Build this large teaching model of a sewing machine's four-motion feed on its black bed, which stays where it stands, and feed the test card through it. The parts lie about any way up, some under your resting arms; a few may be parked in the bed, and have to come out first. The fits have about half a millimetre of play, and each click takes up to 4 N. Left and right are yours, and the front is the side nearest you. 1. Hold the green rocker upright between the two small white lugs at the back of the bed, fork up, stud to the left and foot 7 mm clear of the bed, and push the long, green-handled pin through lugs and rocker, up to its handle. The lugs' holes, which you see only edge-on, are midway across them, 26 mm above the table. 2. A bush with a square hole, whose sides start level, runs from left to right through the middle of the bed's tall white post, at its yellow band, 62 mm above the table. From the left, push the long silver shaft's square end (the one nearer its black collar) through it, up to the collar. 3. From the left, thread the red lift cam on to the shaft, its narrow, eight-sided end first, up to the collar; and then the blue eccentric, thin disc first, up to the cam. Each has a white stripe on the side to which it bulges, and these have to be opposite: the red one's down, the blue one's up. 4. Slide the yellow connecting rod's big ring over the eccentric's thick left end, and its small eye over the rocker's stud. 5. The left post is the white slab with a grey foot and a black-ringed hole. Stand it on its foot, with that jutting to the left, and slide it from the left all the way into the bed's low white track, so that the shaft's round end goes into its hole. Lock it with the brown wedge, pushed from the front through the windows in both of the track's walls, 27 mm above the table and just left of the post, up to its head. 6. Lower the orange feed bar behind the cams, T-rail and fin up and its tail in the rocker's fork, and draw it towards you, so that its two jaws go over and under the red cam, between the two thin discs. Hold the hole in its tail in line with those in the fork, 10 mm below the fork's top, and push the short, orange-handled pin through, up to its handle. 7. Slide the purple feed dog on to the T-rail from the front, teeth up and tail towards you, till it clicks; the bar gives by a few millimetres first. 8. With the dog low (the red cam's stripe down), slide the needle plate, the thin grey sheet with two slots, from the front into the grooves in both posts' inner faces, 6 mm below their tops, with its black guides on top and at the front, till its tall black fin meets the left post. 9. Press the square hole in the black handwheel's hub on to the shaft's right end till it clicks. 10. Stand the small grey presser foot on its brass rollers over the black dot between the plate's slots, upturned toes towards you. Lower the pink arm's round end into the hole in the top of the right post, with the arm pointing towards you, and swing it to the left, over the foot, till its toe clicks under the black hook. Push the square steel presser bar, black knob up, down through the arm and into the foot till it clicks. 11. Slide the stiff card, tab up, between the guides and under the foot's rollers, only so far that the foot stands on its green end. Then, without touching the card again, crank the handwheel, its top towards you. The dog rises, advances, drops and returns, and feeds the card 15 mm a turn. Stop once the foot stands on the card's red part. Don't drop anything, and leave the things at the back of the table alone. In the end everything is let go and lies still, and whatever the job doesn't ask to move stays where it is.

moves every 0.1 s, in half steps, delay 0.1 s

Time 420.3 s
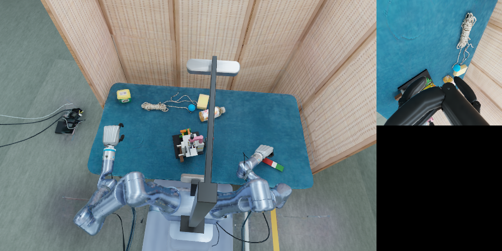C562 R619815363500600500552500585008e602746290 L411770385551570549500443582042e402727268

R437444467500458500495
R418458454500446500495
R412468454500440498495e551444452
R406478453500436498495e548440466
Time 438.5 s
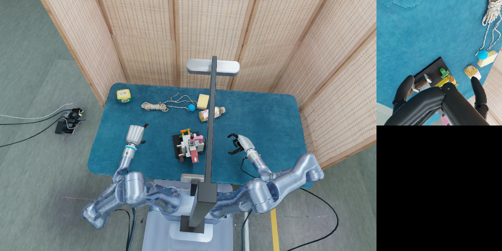C562 R561787371406534508508500600087e620703310 L439781387555578531520451585086e405734274

R462526531453532540500 L490490499
R462526531453530538500 L496496500
R462524531455530538500
R462524529455530538500
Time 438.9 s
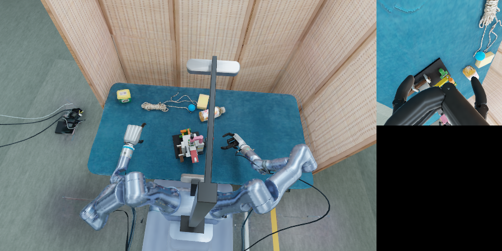C562 R552793379403508525526542587087e614701320 L437780387554578532520451585086e404733273

R460524527455530538500
R458522527455528538500
R459518521460524533500
R461512517468520526500
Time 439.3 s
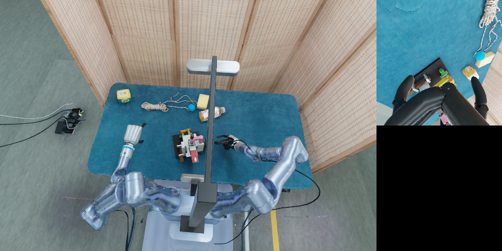C562 R545797384409495542527571566087e608700327 L437780386554577532520451585086e404733273

R462508507475516520500
R464502503481512515500
R472498498490506507500
R480494496
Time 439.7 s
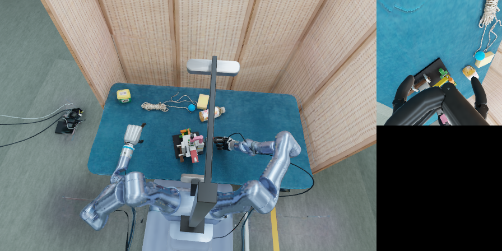C562 R537797385415491552522584550087e602699333 L437780386554577532519451585086e404733273

R492498497
hold
R504502502
R504502502
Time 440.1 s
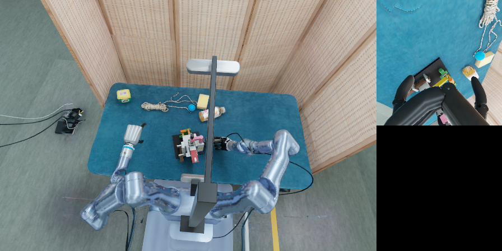C562 R535797385415491552522584550087e601699334 L437780387554577532519451585086e404733273

R504502502
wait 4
R502494498
R502488498
R502484498
